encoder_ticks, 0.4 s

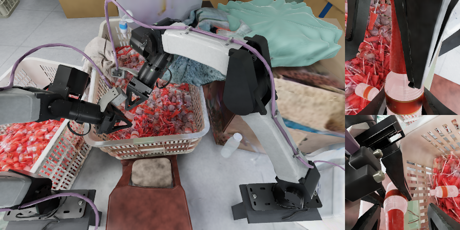R joints 45 142 132 -74 -48 -31, 262 118 480, -48 57 -67, 82 1 -58, 47. L joints -18 75 31 -15 43 24, 221 132 442, 14 -76 -63, -84 -42 33, 29. Camera -77 13 912, 56 -5 -82, -4 -100 3
2564,3668,3553,1205,1504,1694,47,1841,2907,2397,1881,2538,2326,29

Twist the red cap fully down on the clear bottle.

2557,3668,3577,1115,1527,1641,48,1839,2907,2397,1881,2537,2326,0
